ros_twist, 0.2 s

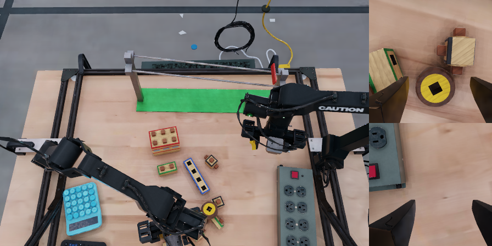R 11 -240 130, -25 5 -97, 22 98 0, 56. L -235 49 62, -26 -7 -96, -25 97 0, 60. Camera -304 2 1023, 41 1 -91, 0 -100 -1

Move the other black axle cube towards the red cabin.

right_twist: {linear: {x: 0.000, y: 0.000, z: 0.000}, angular: {x: 0.00, y: 0.00, z: 0.00}}
right_gripper: {position: 0.056}
left_twist: {linear: {x: -0.037, y: 0.022, z: -0.007}, angular: {x: 0.00, y: -0.02, z: -0.06}}
left_gripper: {position: 0.060}
